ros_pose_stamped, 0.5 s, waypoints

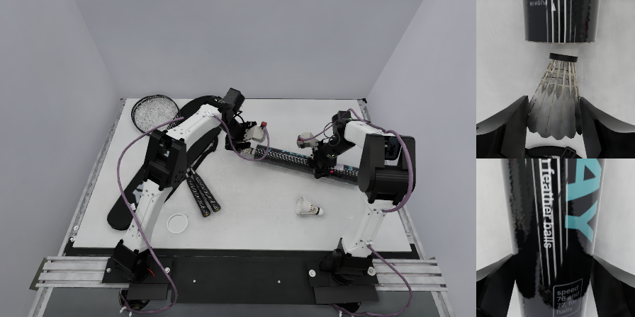R 366 -296 29, 11 42 -90, 97 -25 0, 68. L 454 -6 60, 5 -53 -85, -94 25 -21, 52. Camera -163 -7 854, 57 1 -82, 1 -100 -1
right_pose: {position: {x: 0.3660, y: -0.2963, z: 0.0290}, orientation: {x: -0.771, y: -0.596, z: -0.177, w: 0.135}}
right_gripper: {position: 0.0677}
left_pose: {position: {x: 0.4544, y: -0.0064, z: 0.0603}, orientation: {x: 0.563, y: -0.779, z: 0.237, w: 0.138}}
left_gripper: {position: 0.0522}

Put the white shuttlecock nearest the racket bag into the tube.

right_pose: {position: {x: 0.3671, y: -0.2936, z: 0.0280}, orientation: {x: -0.767, y: -0.598, z: -0.183, w: 0.142}}
right_gripper: {position: 0.0399}
left_pose: {position: {x: 0.4493, y: -0.0401, z: 0.0507}, orientation: {x: 0.578, y: -0.772, z: 0.233, w: 0.125}}
left_gripper: {position: 0.0403}
